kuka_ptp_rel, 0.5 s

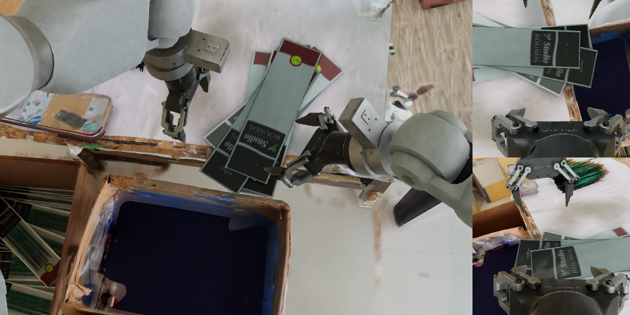R joints -35 37 -27 107 48 -41 -11, 468 -87 78, 39 55 -74, 79 -61 -4, 102. L joints 145 83 -62 -64 -57 3 51, 539 50 68, -8 -11 -99, -89 45 2, 102. Camera 111 24 999, 35 -4 -94, -10 -99 0

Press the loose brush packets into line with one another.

R: PTP_REL {A1 28.46, A2 8.00, A3 -37.71, A4 -0.54, A5 18.99, A6 3.50, A7 10.93}
L: PTP_REL {A1 10.36, A2 6.70, A3 -4.10, A4 18.24, A5 9.71, A6 -13.16, A7 7.39}
